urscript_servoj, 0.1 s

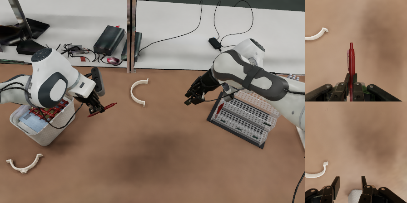R joints 8 10 8 -110 34 121 102, 564 -248 293, -5 49 -87, -97 18 16, 44. L joints -1 15 -34 -114 -17 139 54, 530 118 252, 2 -43 -90, -97 -24 9, 9. Camera -10 -6 1097, 57 -9 -82, -3 -100 9
servoj([0.1421, 0.1719, 0.1376, -1.9258, 0.5877, 2.1193, 1.7801]) # right
rq_move(128) # right
servoj([-0.0223, 0.2667, -0.6007, -1.9819, -0.2936, 2.4287, 0.9481]) # left
rq_move(230) # left

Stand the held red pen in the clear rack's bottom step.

servoj([0.1433, 0.1004, 0.1711, -2.0183, 0.7010, 2.1742, 1.6627]) # right
servoj([0.0055, 0.2879, -0.6644, -1.9871, -0.4170, 2.4800, 1.0908]) # left
rq_move(255) # left
